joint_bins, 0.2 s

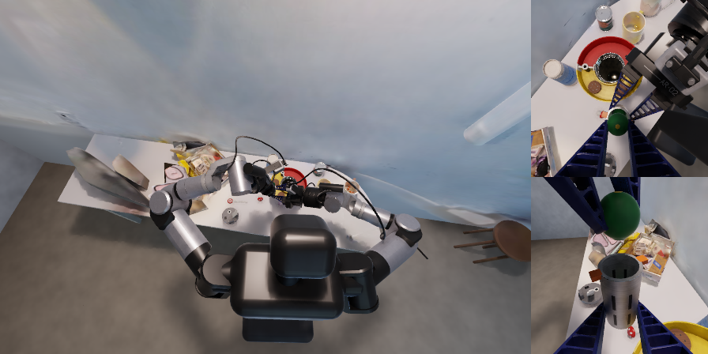R joints -49 -64 58 -118 -110 16 -138, 361 39 273, 23 93 -29, 97 -24 1, 35. L joints -84 64 -42 -120 93 82 70, 359 42 370, 26 -43 -87, -86 -50 -1, 24. Camera -1 53 1270, 40 2 -92, 2 -100 -1

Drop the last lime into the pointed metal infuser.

128 128 128 128 128 128 128 0 132 128 126 126 124 125 128 0
